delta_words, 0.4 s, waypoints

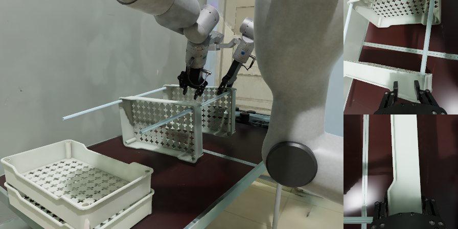R 208 204 1104, -34 91 24, 56 -1 83, 56. L 61 165 869, -5 77 64, 87 34 -35, 31. Camera 411, 0 26 96, 100 0 0

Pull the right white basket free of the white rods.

R left 1 up 2 away 1 cw 1 close 41 L left 1 open 1
